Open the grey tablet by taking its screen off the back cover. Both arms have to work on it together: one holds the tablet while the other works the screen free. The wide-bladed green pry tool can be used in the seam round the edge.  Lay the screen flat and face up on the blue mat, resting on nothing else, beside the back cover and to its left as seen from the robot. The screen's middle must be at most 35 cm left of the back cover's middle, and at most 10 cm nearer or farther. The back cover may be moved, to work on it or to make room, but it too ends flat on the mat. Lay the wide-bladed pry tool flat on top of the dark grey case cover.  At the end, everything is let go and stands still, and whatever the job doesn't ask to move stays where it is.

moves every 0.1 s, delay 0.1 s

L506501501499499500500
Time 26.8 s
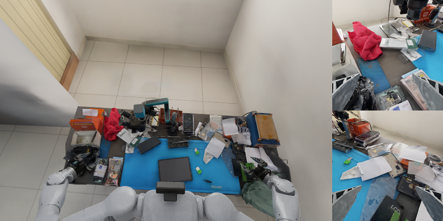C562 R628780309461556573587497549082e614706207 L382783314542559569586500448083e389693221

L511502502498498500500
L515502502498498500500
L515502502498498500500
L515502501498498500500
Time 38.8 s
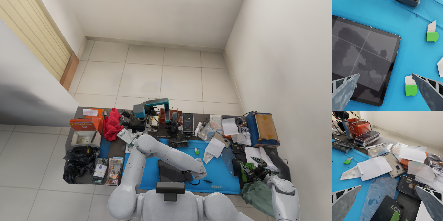C562 R628780309461556573587497549082e614706207 L541805300496598518592497538083e472721313

L515502496498498500500
L510501497
L509503497499499500500
L510505497
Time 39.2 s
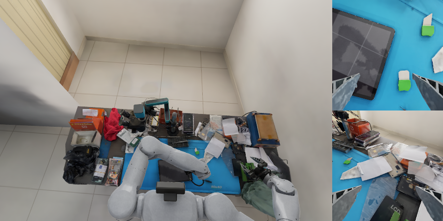C562 R628780309461556573587497549082e614706207 L546805299495599516591498540083e476723312

L512506496499499501500
L511506497498499501500e509511494
L510505497e507512494
L509504497499498499500
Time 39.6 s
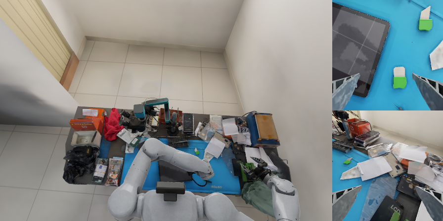C562 R628780309461556573587497549082e614706207 L550807298494599515591499541083e480725310

L509504497
L505503499
L504503499
L505504499499500500500
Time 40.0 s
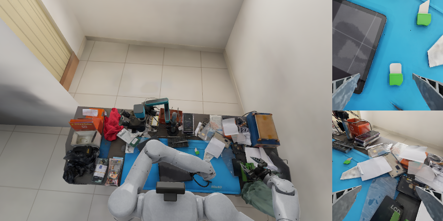C562 R628780309461556573587497549082e614706207 L553809297495599514590499543083e482728308

L506504499
L505504499
L504503499
L503503499
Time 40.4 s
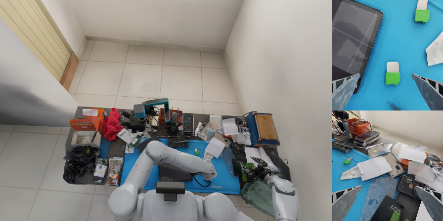C562 R628780309461556573587497549082e614706207 L555810297495599513590499543083e483729307

L503503499500499501500
L504503499
L503503498
L503503498
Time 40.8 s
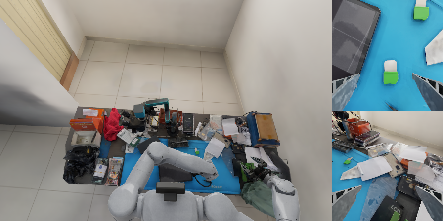C562 R628780309461556573587497549082e614706207 L556811297494599513590499544083e485729306

L503503499
L503503499
L503503499499499500500
L503503499
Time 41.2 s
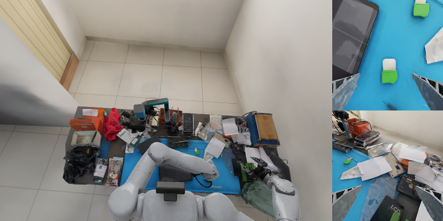C562 R628780309461556573587497549082e614706207 L557812296494599513590500544083e486730305

L503502500
L504502499
L502502499
Le499505498
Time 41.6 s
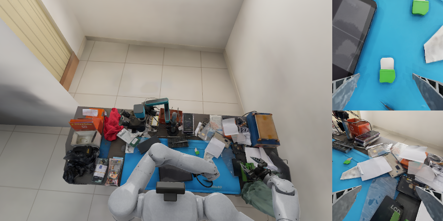C562 R628780309461556573587497549082e614706207 L559813296494599513590500544083e487731304

hold
hold
hold
hold
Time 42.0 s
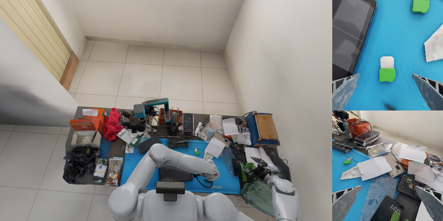C562 R628780309461556573587497549082e614706207 L559813296494599512590500544083e487732304

L500501501500500500463
L501503500500500500463
L501504500500500500476
L502504500500500500494
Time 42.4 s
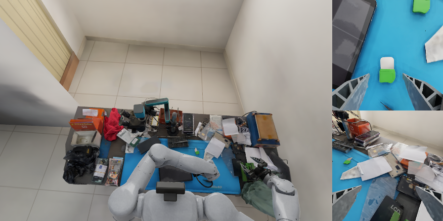C562 R628780309461556573587497549082e614706207 L559814296494599512590500545049e487732304

L502503500
L502504499
L501504499
L501504499
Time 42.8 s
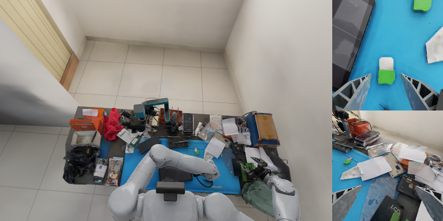C562 R628780309461556573587497549082e614706207 L559815296494599512589500545046e488733303

L502504500
L502504500
L501504499
L501504499
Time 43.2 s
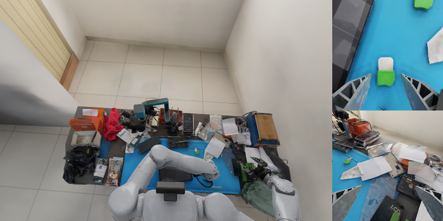C562 R628780309461556573587497549082e614706207 L559817296494599512589500545046e488734303

L501503500
L500503500
L499503500
L498503500
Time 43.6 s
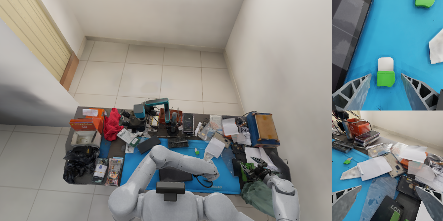C562 R628780309461556573587497549082e614706207 L559818296494599512589500545046e488734302

L498503500
L498503499
L498503499
L500500500
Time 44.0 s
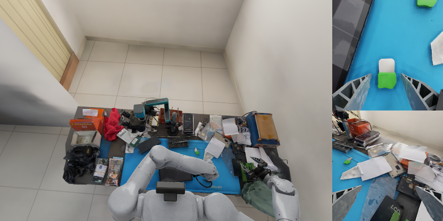C562 R628780309461556573587497549082e614706207 L559818296494599512590500545046e488735302

hold
hold
hold
L500500500500500500460
L500500500500500500460
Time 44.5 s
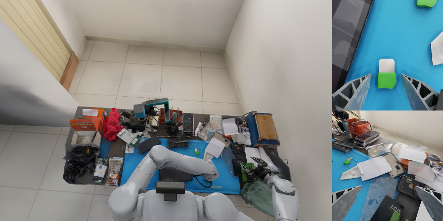C562 R628780309461556573587497549082e614706207 L559818296494599512590500545040e487735302

L500500500500500500468
L500500500500500500473
L500500500500500500473
L500500500500500500473
L500497500
L500493500
L501489499
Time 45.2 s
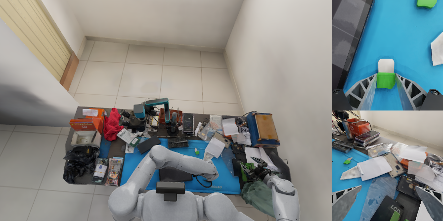C562 R628780309461556573587497549082e614706207 L559818296494599512590500545028e487734303

L501487498
L501492498
L501497499
hold
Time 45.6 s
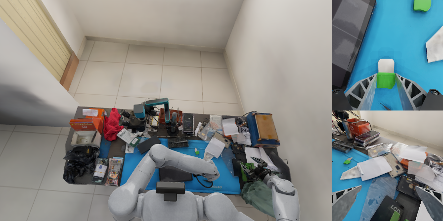C562 R628780309461556573587497549082e614705207 L559815295494599512590500545028e487732304

hold
R496502500497502498500 L496498503500506500490
R492504499494504497500 L491496506500511500490
R489503498494503497500 L488497509500512500490
R490503498494503497500 L488497509500512500490
